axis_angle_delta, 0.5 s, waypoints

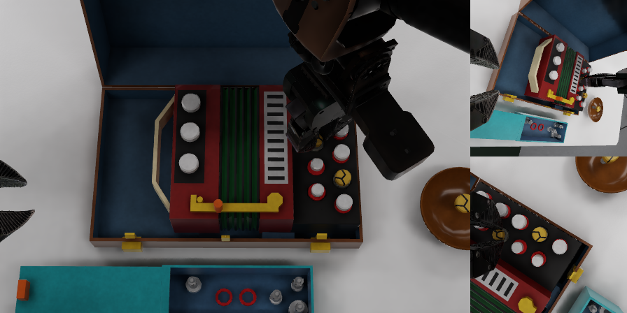R 490 -81 72, 0 -1 -100, -55 84 0, 14. L 375 243 155, 24 -69 -68, -94 -33 0, 30. Camera 159 0 861, 36 2 -93, 3 -100 -1

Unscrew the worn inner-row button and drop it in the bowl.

right position: 0.0 0.2 0.3; rotation: 0.00 0.00 1.00 27.5; gripper: 0.0
left position: 0.0 0.0 0.0; rotation: -0.16 0.70 0.69 0.1
